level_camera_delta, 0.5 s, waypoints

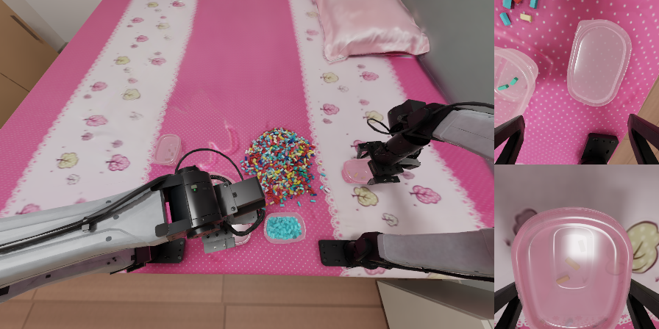R 408 490 195, 9 99 -5, 5 -5 -100, 93. L -74 445 34, -3 100 0, 19 1 -98, 97. Camera 552, 0 92 40, 100 0 0

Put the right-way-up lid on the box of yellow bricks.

R493513495494499505495 L523518483499515498501
